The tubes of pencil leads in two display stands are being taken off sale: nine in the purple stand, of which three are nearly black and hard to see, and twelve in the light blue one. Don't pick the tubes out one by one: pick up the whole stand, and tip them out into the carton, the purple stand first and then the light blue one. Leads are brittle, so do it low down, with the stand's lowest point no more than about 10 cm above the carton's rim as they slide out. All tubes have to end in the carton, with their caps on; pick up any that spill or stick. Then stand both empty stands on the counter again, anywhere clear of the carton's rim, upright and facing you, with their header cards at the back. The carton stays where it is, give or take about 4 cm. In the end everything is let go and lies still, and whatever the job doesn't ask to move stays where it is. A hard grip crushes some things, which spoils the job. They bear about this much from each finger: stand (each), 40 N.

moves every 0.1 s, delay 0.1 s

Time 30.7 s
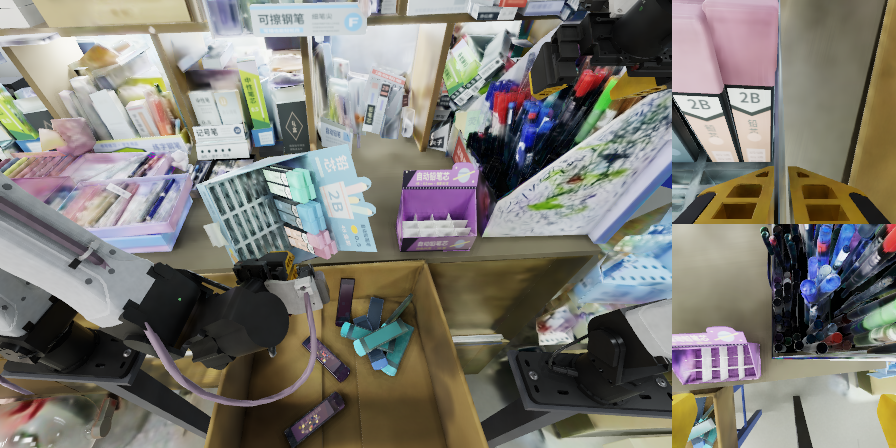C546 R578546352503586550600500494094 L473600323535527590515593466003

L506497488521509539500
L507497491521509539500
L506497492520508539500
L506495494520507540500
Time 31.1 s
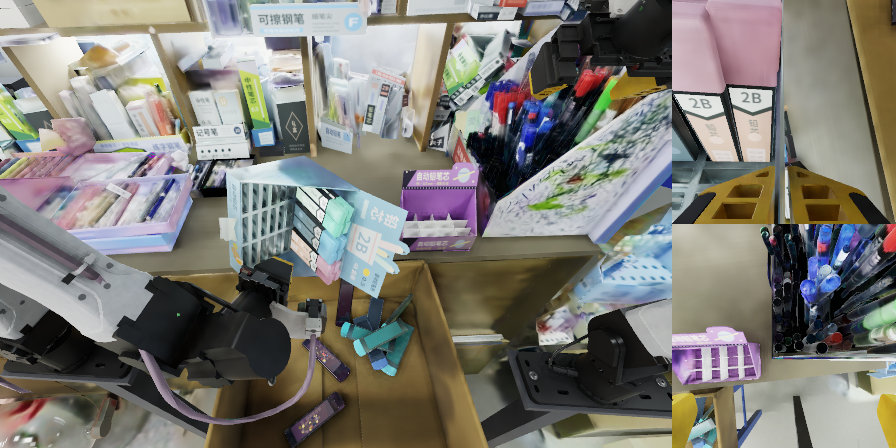C546 R578546352503586550600500494094 L474599319535523591471595487003

L507491495519507539500
L508483496518506538500
L508478497518506539500
L510471497517506537500
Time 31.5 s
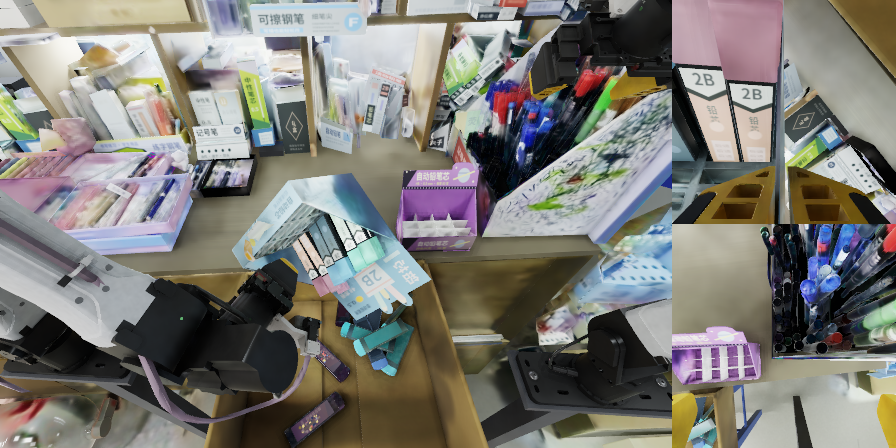C546 R578546352503586550600500494094 L474596318532521593430571508003

L510466497516506535500
L510463497515506535500
L510462497515506534500
L510467497513505531500
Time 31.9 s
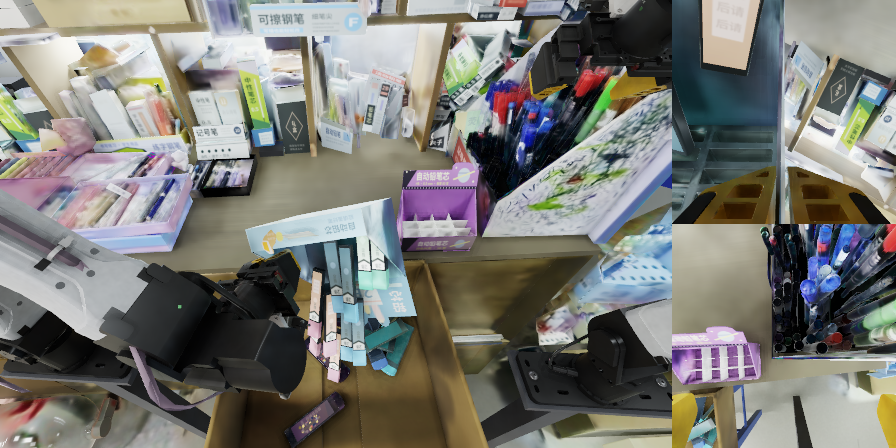C546 R578546352503586550600500494094 L476587318529518594408533522003

L508473498511505529500
L507481498507504520500
L506486498504503514500
L506491498501502507500
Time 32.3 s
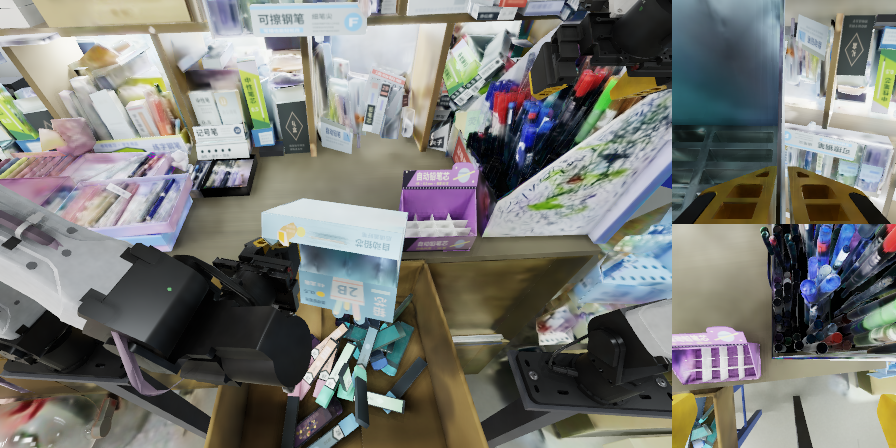C546 R578546352503586550600500494094 L477580318528515595404503528003

L506495497
L505497498
L505497498498501497500
L505497498498501496500
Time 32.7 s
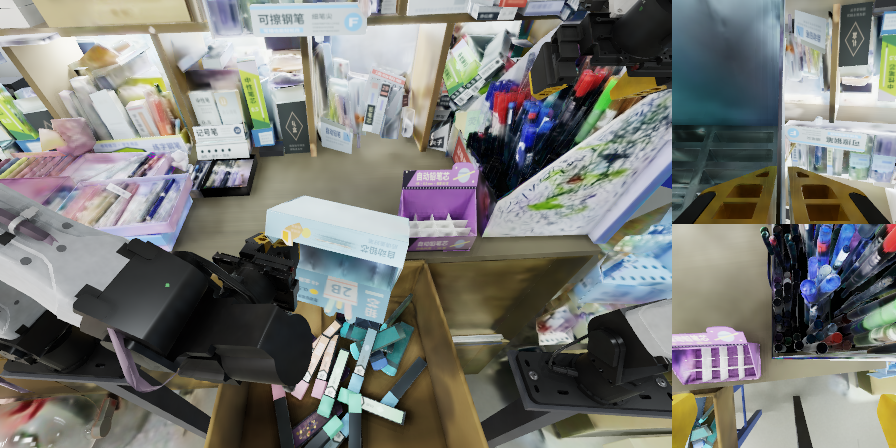C546 R578546352503586550600500494094 L477580318528515595404497529003

L505498498497501496500
L504500498498500497500
L503500498498500498500
L503501498498500498500
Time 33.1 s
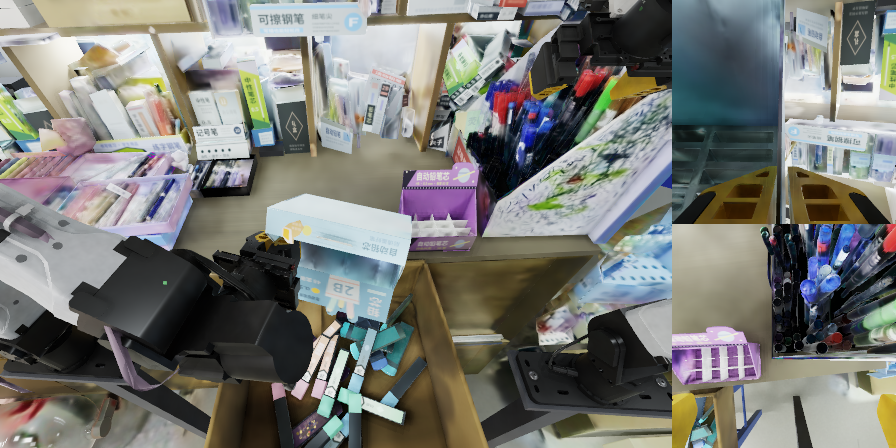C546 R578546352503586550600500494094 L478578318528515595404500529003

L502504499
L502505499
L501505499
L501504500
